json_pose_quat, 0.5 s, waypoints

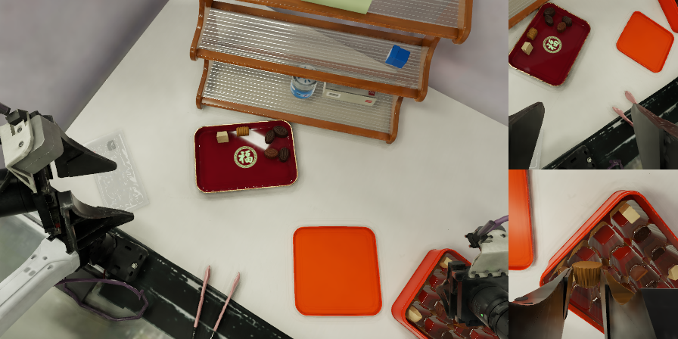R 290 -338 124, 38 23 -89, 57 -82 4, 26. L 135 213 319, 71 -56 -44, -50 -83 24, 86. Camera 150 -2 761, 23 14 -96, 51 -86 0
{"right": {"position": [0.290, -0.338, 0.124], "rotation": [0.053, -0.927, -0.296, -0.224], "gripper": 0.026}, "left": {"position": [0.135, 0.213, 0.319], "rotation": [0.239, 0.832, -0.167, 0.472], "gripper": 0.086}}

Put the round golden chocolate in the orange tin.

{"right": {"position": [0.271, -0.344, 0.113], "rotation": [0.069, -0.926, -0.303, -0.212], "gripper": 0.020}}
